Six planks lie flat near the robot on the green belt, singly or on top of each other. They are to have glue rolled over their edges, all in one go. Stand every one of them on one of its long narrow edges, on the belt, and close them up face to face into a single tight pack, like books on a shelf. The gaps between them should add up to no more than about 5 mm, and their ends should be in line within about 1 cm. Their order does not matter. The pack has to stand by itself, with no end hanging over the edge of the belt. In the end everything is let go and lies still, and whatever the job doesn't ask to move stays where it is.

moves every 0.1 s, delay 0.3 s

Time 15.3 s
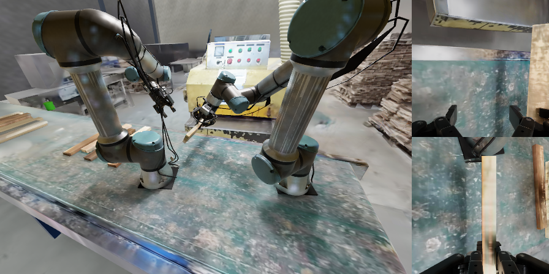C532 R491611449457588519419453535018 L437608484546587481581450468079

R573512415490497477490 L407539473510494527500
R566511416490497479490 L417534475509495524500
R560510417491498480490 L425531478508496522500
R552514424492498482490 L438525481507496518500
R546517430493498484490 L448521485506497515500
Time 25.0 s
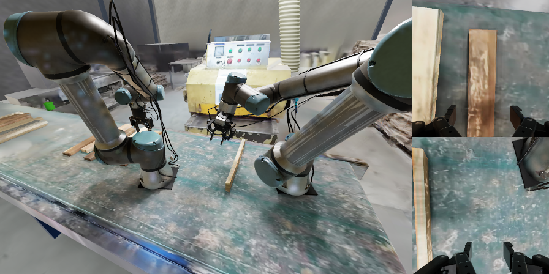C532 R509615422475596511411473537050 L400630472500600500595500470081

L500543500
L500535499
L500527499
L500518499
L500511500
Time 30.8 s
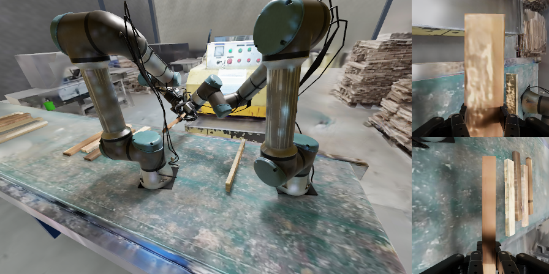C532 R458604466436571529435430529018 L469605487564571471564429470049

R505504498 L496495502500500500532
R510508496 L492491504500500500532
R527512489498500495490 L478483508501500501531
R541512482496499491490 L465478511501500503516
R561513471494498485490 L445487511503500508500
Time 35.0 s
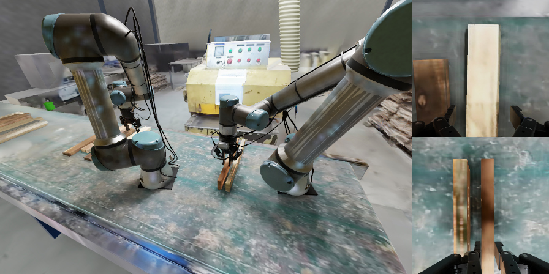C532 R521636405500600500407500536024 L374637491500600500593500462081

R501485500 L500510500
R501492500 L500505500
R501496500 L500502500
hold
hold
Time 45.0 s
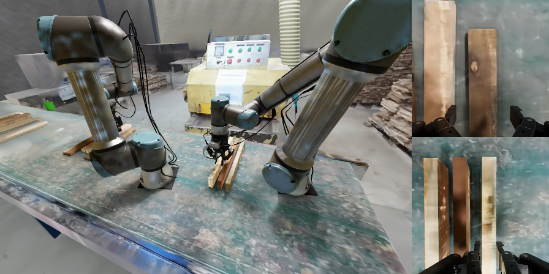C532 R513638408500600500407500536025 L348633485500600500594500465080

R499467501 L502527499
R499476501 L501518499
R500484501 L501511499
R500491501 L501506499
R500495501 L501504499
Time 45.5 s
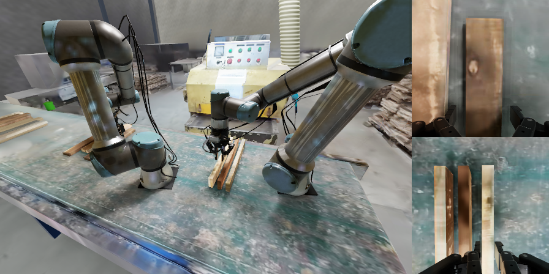C532 R513630408500600500407500536024 L348644485500600500594500466080

R499497501 L501502499
R499498501
hold
hold
hold
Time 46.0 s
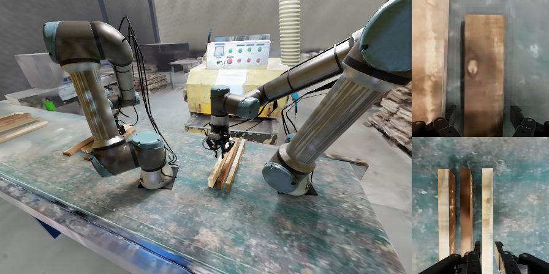C532 R513627408500600500407500536024 L348645485500600500594500467080

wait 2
R500500500500500500526 L500499500500500500460
R500500500500500500526 L500499500500500500460
R500500500500500500526 L500499500500500500460
R500500500500500500525
R500500500500500500510 L500492501500500500460
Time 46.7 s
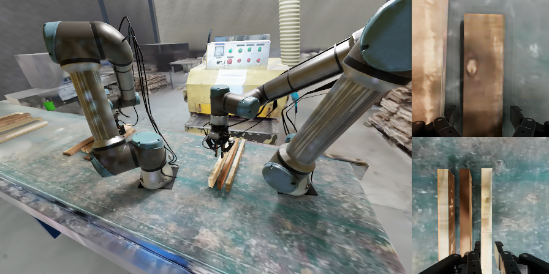C532 R513627408500600500407500536024 L348645485500600500594500467080

L500487501500500500460
L500500500500500500460
L500500500500500500460
L500503500500500500460
L500503500
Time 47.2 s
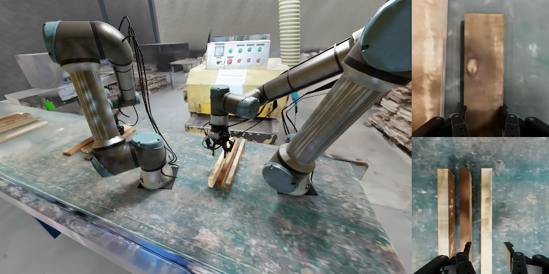C532 R513627408500600500407500536050 L349644485500600500594500467049

L500503500
L500502500
hold
hold
hold
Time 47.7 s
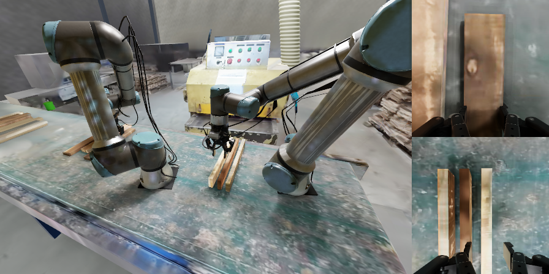C532 R513627408500600500407500536050 L348645485500600500594500467049

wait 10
L500493500
L500487500
L507473500500500499490
L514461500499500498490
L537459501498501494490
L557460501496501490490
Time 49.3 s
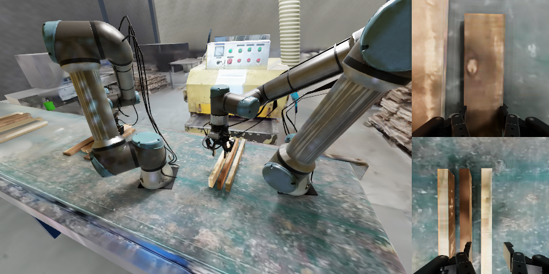C532 R513627408500600500407500536050 L348644485500600499594500467049

L578465501495502486490
L592469502494502484490
L601471502493502482490
L607473501492502482490
R497497504501500502500 L610474500492502481490
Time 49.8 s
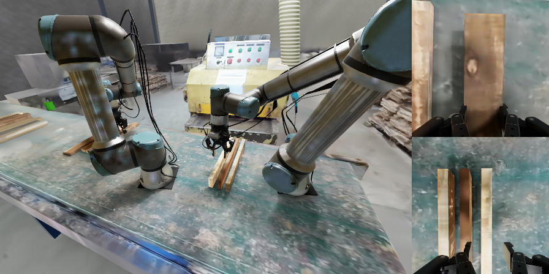C532 R513627408500600500407500536050 L363631486509600496593490466049

R493494508501500503500 L611474500492502481490
R483486521503501508500 L611474500492502481490
R474478532505501513500 L611474500492502481490
R462467548508502519500 L612474500491502481490
R452458560510502524500 L612474499491502480490
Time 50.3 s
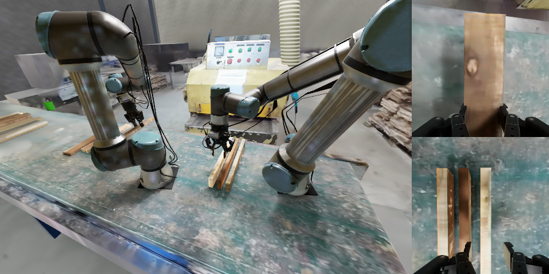C532 R512626409499600501407498536050 L395623487528595489589470465049

R444451569512502527500 L611474499491502480490
R440446575513502529500 L610474499492502481490
R437444579513502531500 L606475500492502482490
R437443581514502531500 L602476500493502482490
R438443579513502531500 L592478500493502484490
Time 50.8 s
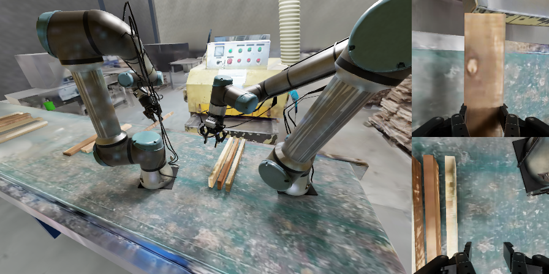C532 R499615425477597510411475537050 L429615487546587480580450467049

R440444577513502530500 L583480499494502485490
R442454571512502527500 L570483500495502488490
R444464565511502524500 L559487499495502490490
R446487554508501518500 L544491499496501492490
R447506545506501513500 L532494499497501494490
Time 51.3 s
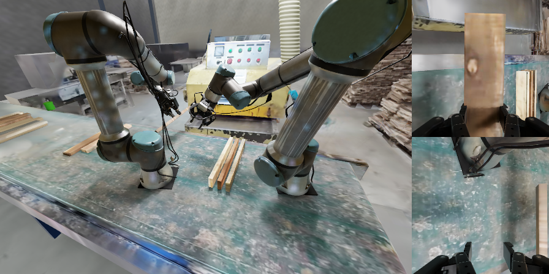C532 R482601447451584522423446534050 L455608488558577474570436469049

R453520534503500508500 L520496500498500496490
R458528525502500505500 L512498500
R467527517 L506500500
R476523511 L503501500
R484515506 L502501500
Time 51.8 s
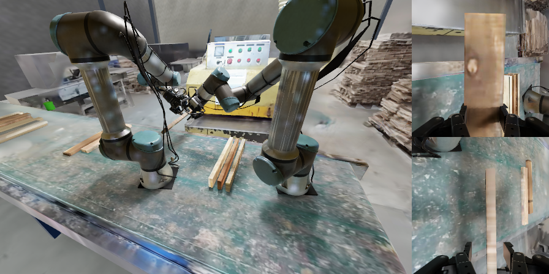C532 R464598464437571529435430530050 L468605488564571471565430470049

R491509503
R495505501
R497502500
R498501500
hold
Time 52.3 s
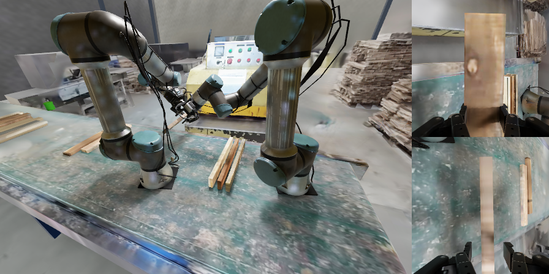C532 R459603466436571530436429529050 L469605488564571471564429471049

hold
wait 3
R501501500500500500460
R501502500500500500460
R501502500500500500460
R501502500
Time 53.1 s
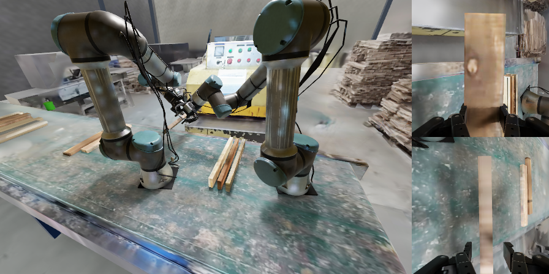C532 R458603466435570530436429529050 L469605488564571471564429471049

R501502499499500499466
R501501500500500499482
R501501500500500499482
R501501500500500500482
hold
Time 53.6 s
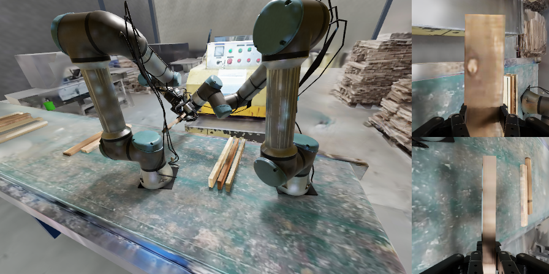C532 R458604466435570530436429529018 L469605488564571471564429471049

hold
L500500500500500500532
L500499500500500500532
R505504498499500499490 L495495502500500500532
R509508496 L490490504500500500532
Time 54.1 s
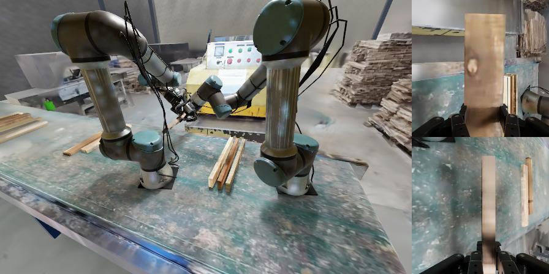C532 R458604466436571530436429529018 L469605488564571471564429471049

R525512489497500494490 L473482509501500502531
R537513483495499489490 L458477514502500503516
R555515469492498481490 L435486515503500507500
R569517458489498474490 L416497515505500511500
R576517443487497469490 L402510514506499514500
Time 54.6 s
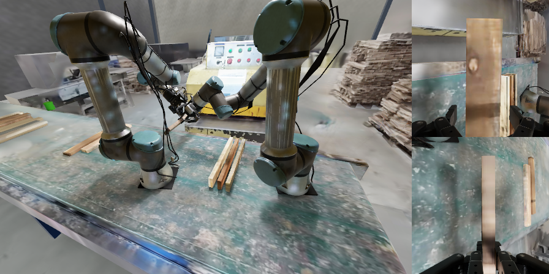C532 R461606465437572529434431530018 L466603489564571471565429471080

R579518431486497467490 L392520513506499516500
R575517420486497467490 L388525512507499518500
R569516411487497467490 L385528511507499518500
R560514409488497470490 L384529511507499519500
R552512409489497472490 L383529511508499519500
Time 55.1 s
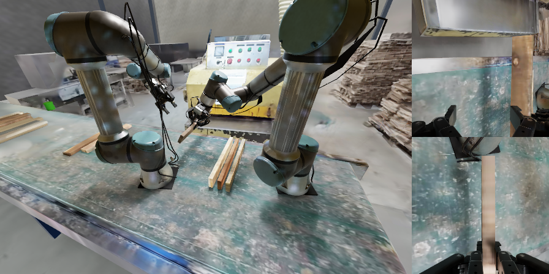C532 R483612450461590517417457536018 L439603494555580476573440467080

R543514415490497475490 L383529512508499519500
R536516420491497478490 L383529512508499519500
R527528437493498483490 L383530512508499519500
R520540451495499487490 L383530512507498519500
R513548468497499492490 L383530511507498519500
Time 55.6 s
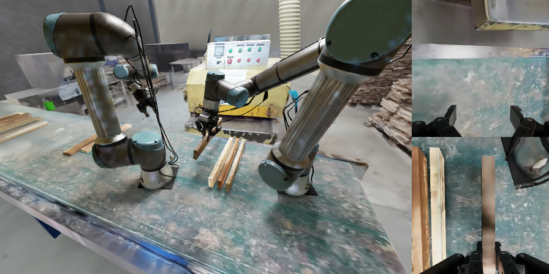C532 R498616426487599505408485537018 L408611497540590482583456464080

R508553481498499495490 L383529511507498518500
R504549490 L386529511507499518500
R502544494 L389528510507499517500
R501533497 L399526509507499516500
R500525498 L408523509506499515500
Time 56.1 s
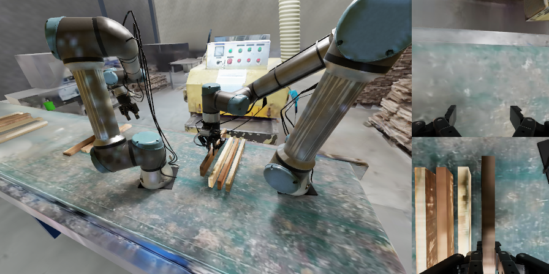C532 R504628412499600500407499536018 L373620501522597490590476463080

R500516499 L422520507505499513500
R499509499 L434517506504499511500
R499504499 L450513505503500508500
L463510503502500506500
L476507502502500504500
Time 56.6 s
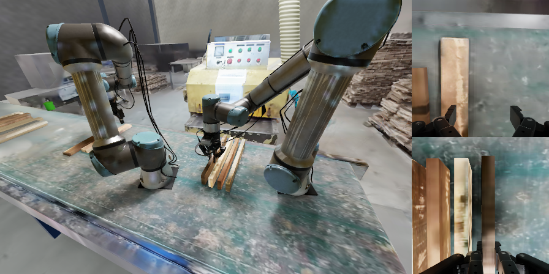C532 R504638411500600500407500536018 L344627504506600497593493463080

L486505501
L492503501
L496502501
L498502500
L499502500
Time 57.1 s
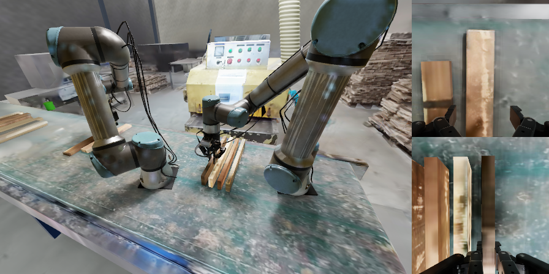C532 R504639411500600500407500536018 L333629505500600500593500463080

hold
hold
hold
hold
hold
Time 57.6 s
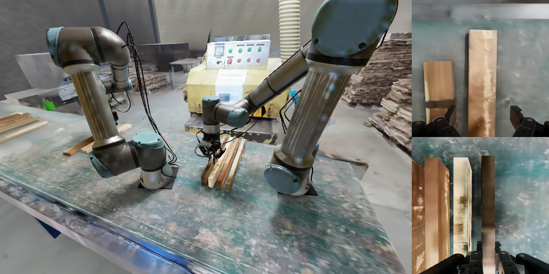C532 R504638411500600500407500536018 L333629505500600501593501463080

hold
R501500500500500500514 L500507500
R501500500500500500506 L500514500
R500496500500500500506 L500528500
R501491500500500500506 L500539500
R500479500 L500542500
R500468501 L500542500
R500466501 L500534500
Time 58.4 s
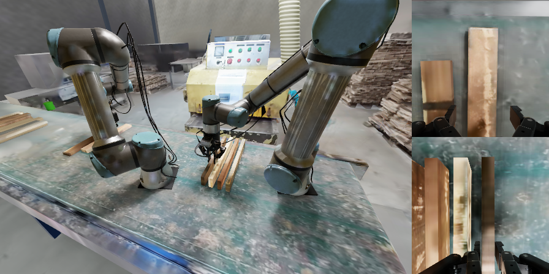C532 R504638411500600500407500536025 L333634505500600500593500463080

R500468500 L500526500
R500477500 L500517500
R500485500 L500510500
R500492500 L500505501
R500496500 L500502501
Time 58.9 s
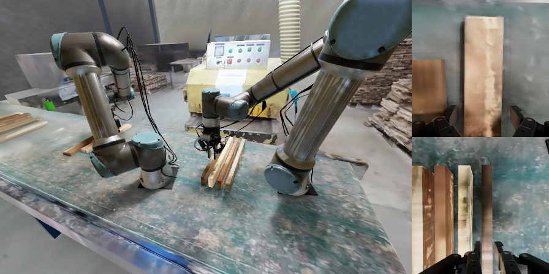C532 R504630411500600500407500536024 L333644505500600500593500463080

hold
hold
hold
hold
hold
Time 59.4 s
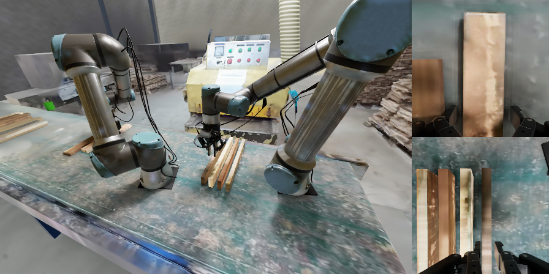C532 R504627411500600500407500536024 L333646505500600500593500463080

R500500500500500500526 L500498500500500500460
R500500500500500500526 L500497500500500500460
R500500500500500500526 L500495500500500500460
R500500500500500500525 L500494501
R500500500500500500510 L500490501500500500460
L500487501500500500460
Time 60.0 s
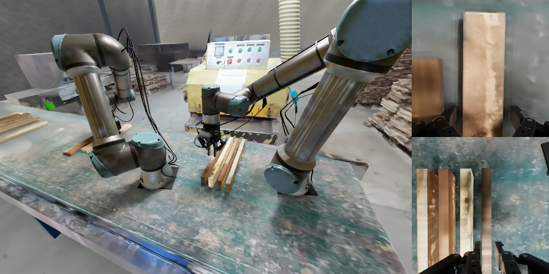C532 R504627411500600500407500536032 L333646505500600500593500463076

L507475500499500499460
L515462499499500498460
L537460496498500494460
L557461493497500491490
L578465491495501488490
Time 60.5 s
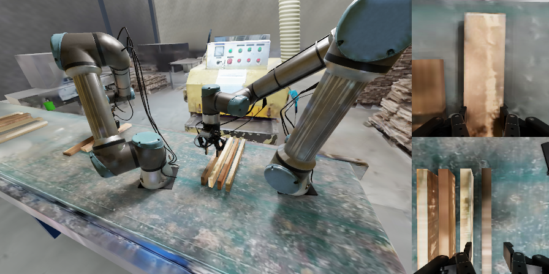C532 R504627411500600500407500536050 L334642504500600499593499463049

L594470487494501486490
L603473486493501485490
L608474485493501484490
L610475484493501483490
L611475484493501483490
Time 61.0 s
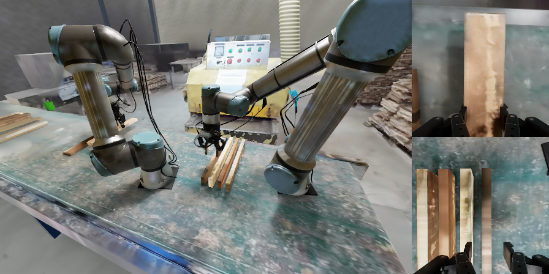C532 R504627411500600500407500536050 L351632503510599496592489463049

R497498504501501502500 L612475484493501483490
R495495508502501503500 L612475484492501483490
R487486519504501508500 L612476484492501483490
R480479529505501512500 L612476484492501483490
R469467544508501519500 L612476484492501483490
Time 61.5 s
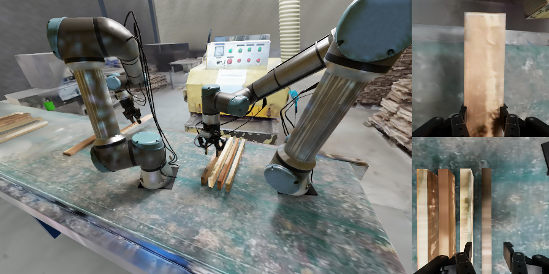C532 R504627412500600500407500536050 L387623498528595488588469463049

R461458557510502524500 L612475484493501483490
R454450567512502528500 L611475484493501483490
R451444574513503531500 L611475484493501483490
R449441577514503532500 L607476484493501484490
R448440579514503533500 L604477485493502484490
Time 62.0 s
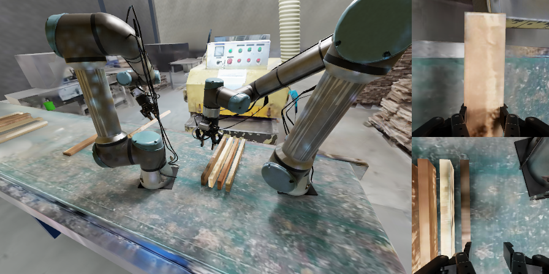C532 R497620421485599506408484537050 L418617495543588481581453465049

R450442576514502532500 L594479486493501486490
R452445573513502530500 L586481488494501487490
R454457566512502526500 L572483490495501489490
R454468560510501523500 L561486491496501491490
R454490549507501517500 L545489493497501493490
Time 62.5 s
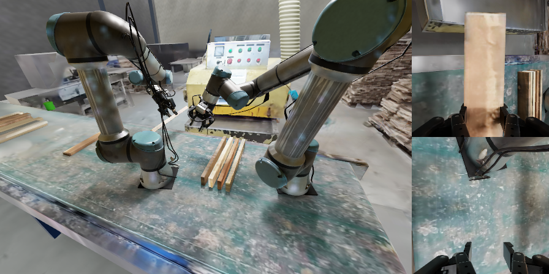C532 R480602446452585521422447534050 L452609490558577474571437468049

R454509541505501512500 L533492495498501495490
R458522530503500507500 L521495496499500497490
R462528523502500504500 L512497498
R470526515 L506499498
R478522510 L503500499
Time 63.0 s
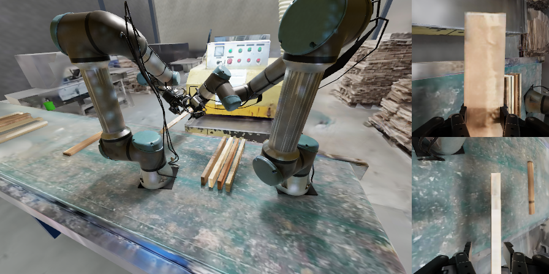C532 R468596461438573529434431530050 L466606488563572471565430470049

R486515506
R491509503
R495505501
R497502500
hold
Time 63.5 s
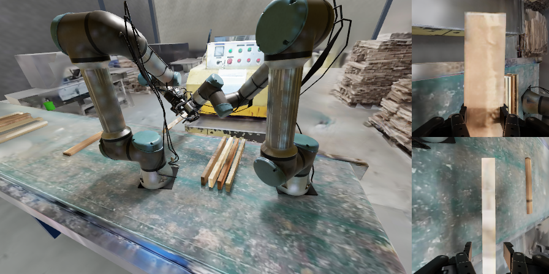C532 R459603466436571530436429529050 L469605488564571471565430471049

hold
hold
hold
R500500500500500500460
R500500500500500500460
R500500500500500500460
